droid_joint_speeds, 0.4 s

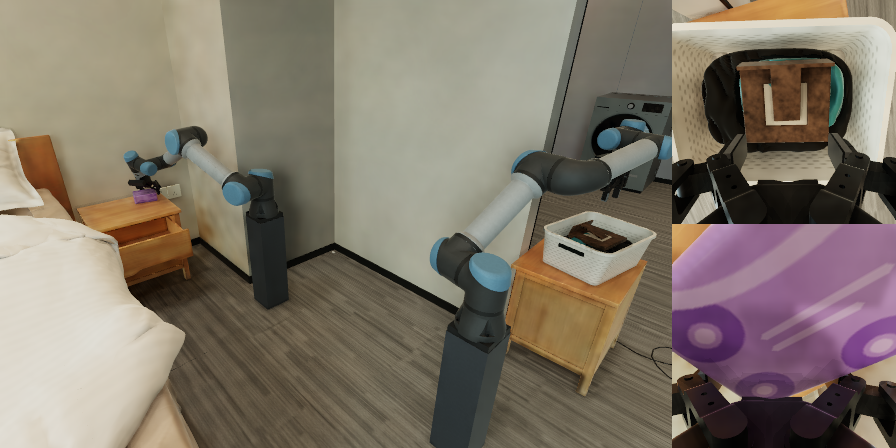R joints -253 -27 55 -128 -112 -116, 285 -1414 494, -31 -26 -91, 65 -76 -1, 85. L joints -14 -37 27 -80 -90 -91, -835 666 768, 0 -1 -100, -98 22 -1, 72. Camera 977 1015 1338, -61 -67 -42, -74 67 0

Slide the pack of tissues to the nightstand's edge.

[0.01, 0.00, 0.01, 0.00, 0.00, -0.02, 0.00, 0.00, 0.00, 0.00, 0.00, 0.00, 0.00, 0.15]
